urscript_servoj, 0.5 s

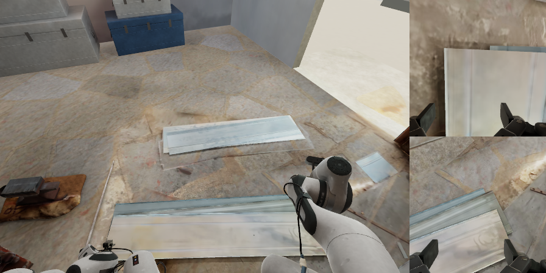R joints -28 -38 -1 -160 -8 142 -1, 362 -463 454, 26 -24 -93, -40 -91 12, 89. L joints 109 48 -35 -155 -7 200 0, 223 559 70, 39 -1 -92, 92 0 39, 89. Camera -51 62 1292, 68 -4 -73, -6 -100 0
servoj([-0.4923, -0.6547, -0.0088, -2.7858, -0.1372, 2.4769, -0.0256]) # right
rq_move(0) # right
servoj([1.8956, 0.8372, -0.6091, -2.7123, -0.1248, 3.4882, 0.0025]) # left
rq_move(0) # left

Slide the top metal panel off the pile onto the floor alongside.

servoj([-0.9699, -0.1566, 0.1317, -2.7355, -0.1873, 2.7801, 0.0519]) # right
